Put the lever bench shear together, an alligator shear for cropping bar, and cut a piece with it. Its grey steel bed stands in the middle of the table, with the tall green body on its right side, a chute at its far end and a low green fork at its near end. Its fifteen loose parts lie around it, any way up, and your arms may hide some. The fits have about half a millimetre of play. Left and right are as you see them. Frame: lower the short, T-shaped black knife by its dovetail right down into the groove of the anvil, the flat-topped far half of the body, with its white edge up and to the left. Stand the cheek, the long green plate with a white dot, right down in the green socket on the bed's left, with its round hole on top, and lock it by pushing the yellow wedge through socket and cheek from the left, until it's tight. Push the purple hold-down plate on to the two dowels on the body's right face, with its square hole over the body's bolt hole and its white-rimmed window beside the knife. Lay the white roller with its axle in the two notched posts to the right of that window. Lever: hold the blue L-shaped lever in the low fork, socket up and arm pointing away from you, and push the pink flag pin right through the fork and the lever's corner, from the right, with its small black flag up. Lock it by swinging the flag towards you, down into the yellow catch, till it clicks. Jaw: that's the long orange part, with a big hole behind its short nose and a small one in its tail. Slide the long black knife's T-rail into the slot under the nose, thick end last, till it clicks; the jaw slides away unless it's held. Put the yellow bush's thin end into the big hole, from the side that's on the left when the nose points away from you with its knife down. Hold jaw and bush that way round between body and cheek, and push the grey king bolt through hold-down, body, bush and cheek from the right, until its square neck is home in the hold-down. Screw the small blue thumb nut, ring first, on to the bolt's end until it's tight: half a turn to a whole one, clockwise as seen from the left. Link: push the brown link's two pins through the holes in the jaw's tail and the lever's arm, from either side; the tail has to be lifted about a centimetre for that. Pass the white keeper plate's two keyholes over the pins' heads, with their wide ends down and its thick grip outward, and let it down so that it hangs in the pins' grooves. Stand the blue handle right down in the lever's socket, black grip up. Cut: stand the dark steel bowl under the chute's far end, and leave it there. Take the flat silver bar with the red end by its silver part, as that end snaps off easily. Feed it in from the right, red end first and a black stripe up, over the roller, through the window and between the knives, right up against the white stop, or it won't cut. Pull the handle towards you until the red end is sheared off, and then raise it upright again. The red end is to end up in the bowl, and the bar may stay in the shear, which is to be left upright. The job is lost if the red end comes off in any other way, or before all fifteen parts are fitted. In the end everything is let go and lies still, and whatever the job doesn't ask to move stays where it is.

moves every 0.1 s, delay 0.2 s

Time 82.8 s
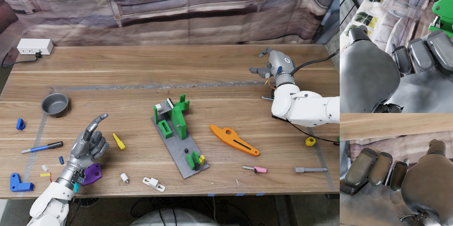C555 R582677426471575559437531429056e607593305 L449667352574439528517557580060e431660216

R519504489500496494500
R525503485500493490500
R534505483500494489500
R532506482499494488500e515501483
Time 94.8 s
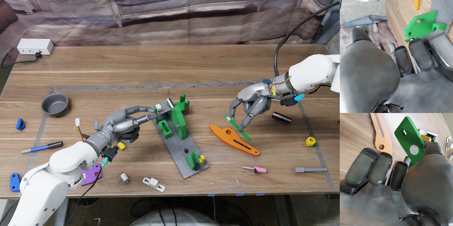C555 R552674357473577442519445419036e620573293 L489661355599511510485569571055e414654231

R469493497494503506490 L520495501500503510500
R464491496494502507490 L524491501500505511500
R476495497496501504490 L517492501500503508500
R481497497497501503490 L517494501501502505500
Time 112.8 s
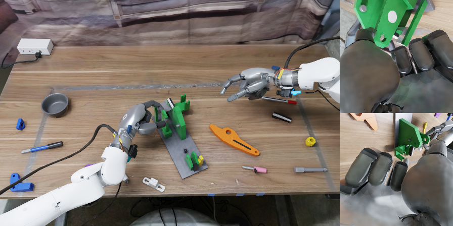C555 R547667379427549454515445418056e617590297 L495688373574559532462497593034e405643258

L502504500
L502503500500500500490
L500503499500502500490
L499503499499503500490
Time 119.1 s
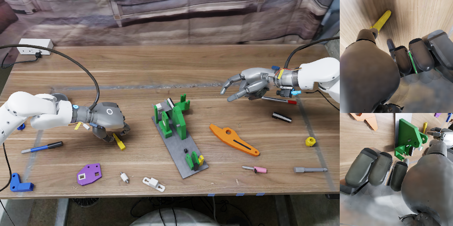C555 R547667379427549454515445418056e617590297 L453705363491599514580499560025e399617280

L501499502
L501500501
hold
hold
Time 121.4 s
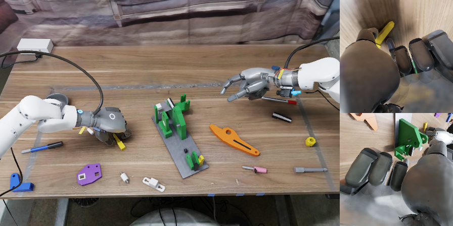C555 R547667379427549454515445418057e617590297 L453714364490598514581500559025e403620283

L500505497499500500495
L500500500500500500495
hold
hold
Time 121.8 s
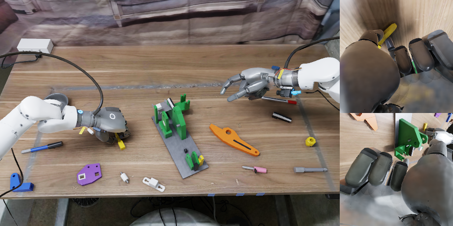C555 R547667379427549454515445418057e617590297 L453715365490598514581499559008e404620284

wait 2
R499495497507498497475
R497491493514497495475
R494487490517497495493
R492488488517496495500
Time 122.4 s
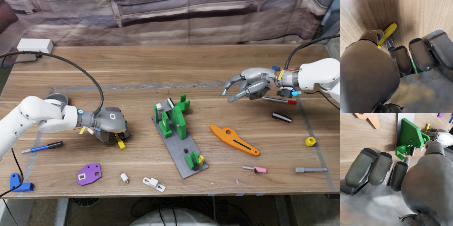C555 R548667379429555456514450414037e619589295 L453715365490598515581500559008e404620284

R491488488517495495500
R491488489517495495500
R492489489516495496500
R493490489516495497500
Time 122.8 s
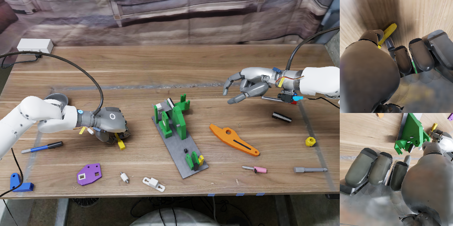C555 R546663375436570469516473405032e625585287 L453715365490598515581500559008e404620284

R493491489517495497500
R493492489517494497500
R492492489516493498500
R493492489516493498500
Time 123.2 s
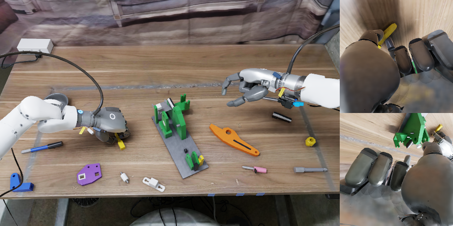C555 R545660372441578482521493402032e629584281 L453715365490598515581500559008e404620284

R495494490514494498500 L507487499499500497495
R495495491512494499500 L513473497499500495495
R495496493511495499500 L514467500500501494495
R496497493510495499500 L521471500500501491495
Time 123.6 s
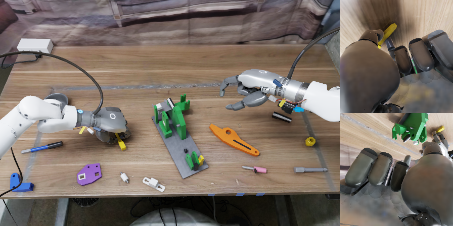C555 R543657367444583496531517407032e631585276 L455712364493599513581498559008e403620283

R496497492510494499500e499495502 L528476498499501489495
R496497492510494499500e499493503 L530481496498502488495
R497498492510494499500 L532483494497502488495
R497499493510493499500 L532483495497501488495
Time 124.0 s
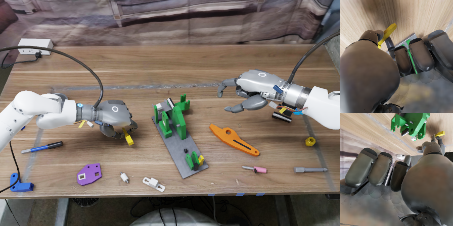C555 R541655364445583505539531413032e631585275 L464702363506599512581488558008e402619283

R497499493509493499500 L531483495498501488495
R497499493509493499500 L531484495498501487495
R497499493509493499500 L532483495498501487495
R497499493509493499500 L531484495498501488495
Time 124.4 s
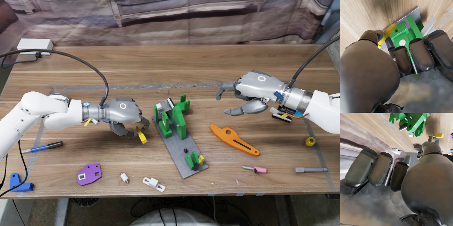C555 R540655361445583512547543423032e631584276 L476695361523597508579476557008e404621284

R497499493509492499500e496493509 L531483494498502488495
R496499492508491498500e495491511 L532483494497502487495
R498500493508492498500 L531483495497501488495
R498500493508492498500 L531484495497501488495
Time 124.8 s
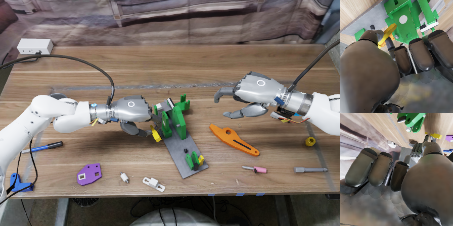C555 R538654358444581517556552435032e630583278 L489688359540591505574464556008e408624286

R497501492508491498500 L532484494498501487495
R496500493507491498500 L531484494498501488495
R496501493506490498500 L531484495497501488495
R495501492507490498500 L532482495497501487495
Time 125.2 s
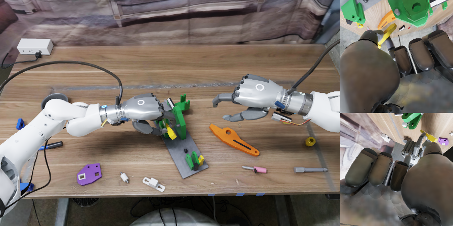C555 R537653355444580519564557450032e629582281 L502682357556583502568453556008e413628287

R496501492507490498500 L531483494498501488495
R496502492505490497500 L530485494498501488495
R496502493504491497500 L528485496498501489495
R496502494504492498500 L525488496498501491495
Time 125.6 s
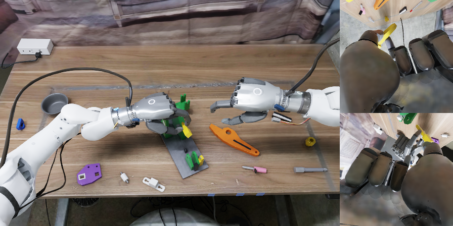C555 R536654351443580519572560465032e627581284 L514675355569572499560444557008e419631289

R497502494503494498500e499506502 L520490496498501492495
R499501497501497498500e501507499 L512494497499501495495
R496504498501497499500 L505498500
R493507497502495499500 L501499501
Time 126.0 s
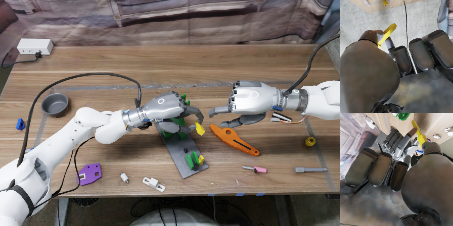C555 R535655349444581517577559476032e625581287 L523671353578563496553438557008e425634291

R493509497501496498500
R495508499501497499500 L501498501
R496507499501497499500e499510503 L501498501
R496507498501497498500e499511502 L500498501
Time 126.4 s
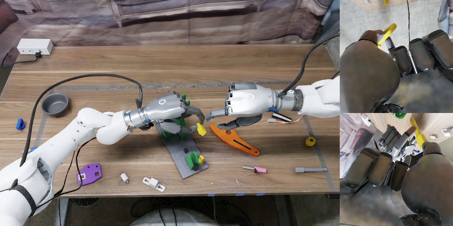C555 R533656347444582516579558481032e624582289 L523671353578562496553438557008e426634291

R495505499501497499500
R495505499
R497504499
R499502499
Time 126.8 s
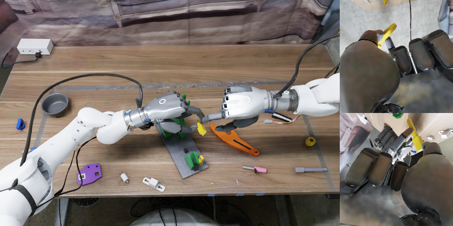C555 R531659347445582515581557486032e623585290 L523670353578562496553437557008e426634291

hold
hold
R495506500500500498500
R491511501499501498500
R490510500499501498500
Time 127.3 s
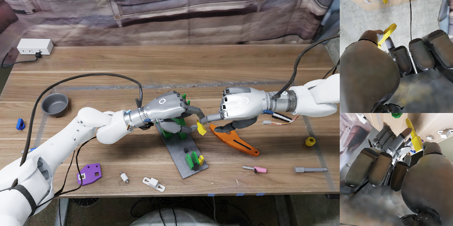C555 R530660347445582514581557486032e623585291 L523670353578562496553437557008e426634291

R493509499
R493507499499501499500e501509499
R494507499e501510498
R495503499
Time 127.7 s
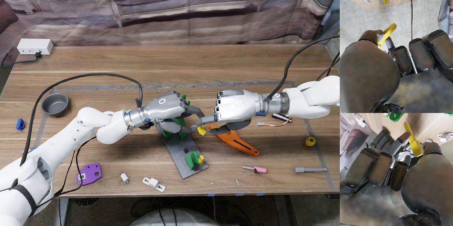C555 R527664347448584515583554484032e622586292 L523670353578562496553437557008e426634291

R496504500
R495506500
R496506500
R498503500500500499468
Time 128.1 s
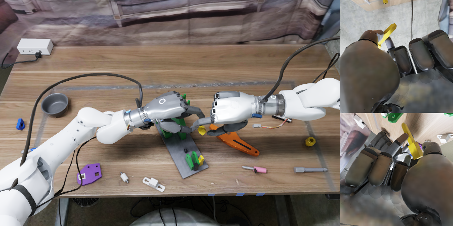C555 R526665347448584515583554483032e622588292 L523670353578562496553437557008e426634291

R500502501500500499468
R500500501500500500491e501504498
R500500501500500500491e501504498
R500500500500500500491
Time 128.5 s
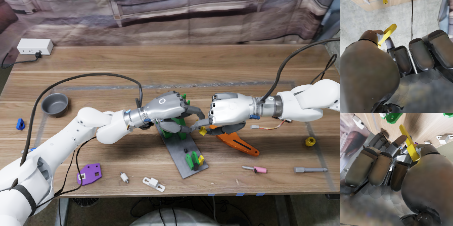C555 R525667347449585515583553483012e621589293 L523670354578562496553437557008e426634291

hold
hold
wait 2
L501500500499500500521
L501500500499500500521
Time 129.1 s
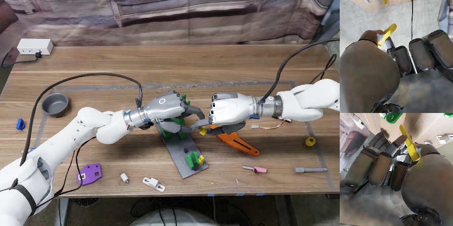C555 R525667347449585514583553483012e621590292 L523670354578562496553437557008e426634291

L501500499500500500514
hold
hold
L499502501
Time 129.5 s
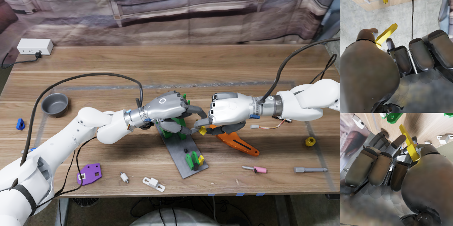C555 R525666347449585515583553484012e621590292 L524670353578562496553437557024e426634291

hold
hold
hold
hold
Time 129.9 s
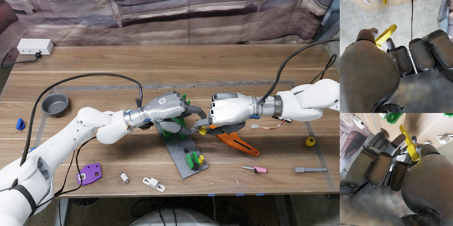C555 R525667347449585515583553483012e621590292 L523670354578562496553438558024e426634291

hold
L495495500
L489491500
L479485502
L473479504
L480484504
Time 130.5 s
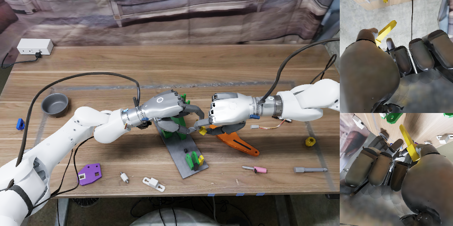C555 R525667347449585515583553483012e621590292 L521668353578562496553438558024e423633290

L478495499495497499500
Re502506497 L471505493489495497500
Re502507497 L470512492489495498500
R498498501 L470513491489495498500
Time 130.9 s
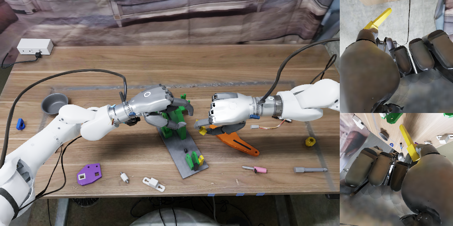C555 R525667347449585515583553483012e621590292 L513662354580560495551438560024e418631288

L468510490488494497500
L471512491489495499500
R485498503501505496491 L473512490489496499500
R471497505501509492491 L471509490488496497500
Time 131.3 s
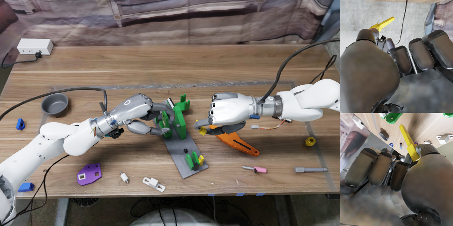C555 R525667347449585514583553483012e622591292 L501665351583555493541447574024e410633280

R465492501501508493491 L470511490488495498500
R466493503501508492491 L469513490488495498500e483493485
R466497504501510491491 L466512489487495498500
R470497502502508493491e497502504 L472511490489496499500
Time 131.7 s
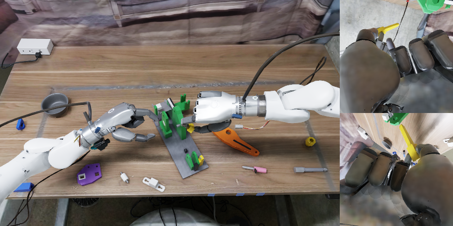C555 R515667349461589521586544473012e623590291 L488669347587548490532459585024e404632273

R471499500502507493491 L472511490489495498500
R470503503501510491491 L469511488487495497500
R472502501500508493491 L471512489488496499500
R474505501500508493491 L472511489488496499500
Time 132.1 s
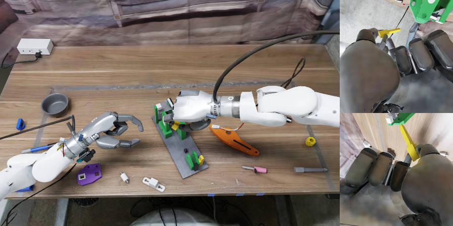C555 R504667352476593528586534461012e620590293 L476671344590542490524472593024e399629267

R474509505501510491491 L469510489487495497500
R476507501501508493491 L472511489489495498500
R477509501501508493491 L472512489489495498500
R478514505500510491491 L468510489487495497500
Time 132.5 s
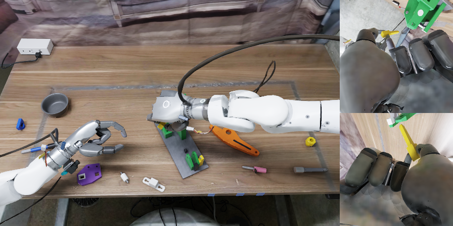C555 R494670353492594532583524450012e612591301 L464674340593536490516487598024e395627262

R478511502500508492491 L473511489488496498500
R482513504501509492491 L472511489488496499500e492496482
R483517508501511491491e459518519 L469508490488495497500e491495480
R484517504500509493491e463517514 L472508490490495498500
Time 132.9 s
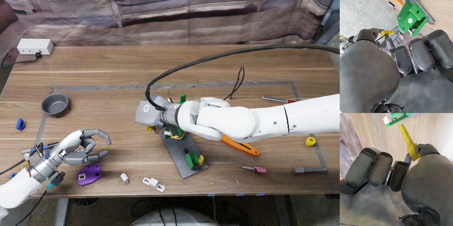C555 R486675354508594533578515440012e599594310 L453678336595529491508503600024e392624257

R485519505500509493491 L474509489489496498500
R486523508501511491491 L469509489487495497500
R487521506501510492491 L473510489488496498500
R489526507500510491491 L488507492494498499500
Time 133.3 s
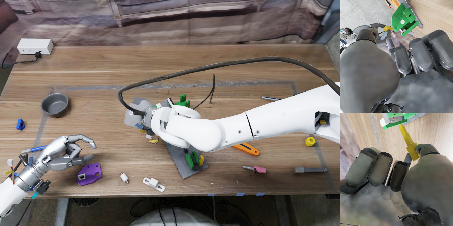C555 R480682357524591533570507429012e583599315 L441680333597523495501518598024e389622251

R490531510501512489491 L498502496
R492524506501510493491
R495526506500510493491 Le499502494
R497530508500511491491 Le499502493
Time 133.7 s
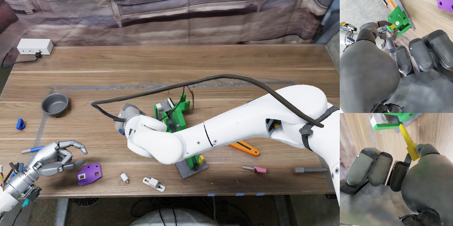C555 R475692359540586530560500420012e562604316 L436682331598521496498526597024e388620249

R495530505500509492491
R503524507500508494491
R508519507500506496491
R509515505500505497491
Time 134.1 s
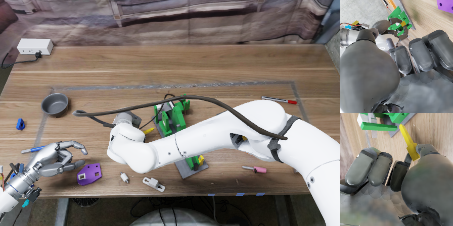C555 R473702361553581526550495413012e548610312 L436682331598521496498526597024e388621248

R506513503499503497491
R504511502499503498491
R504509501499503499491
R503509500499502499491
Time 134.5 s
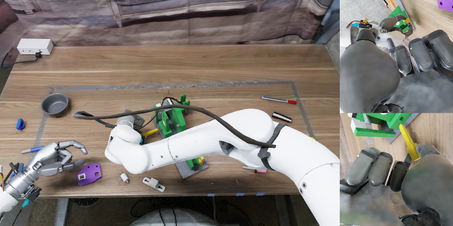C555 R475707364557578523545494411012e543613309 L436682331598521496498526597024e388621247

R503508500500502498491 Le500502494
R503508500 Le500503493
R503507500499502499491e499510495
R501504500e501508497
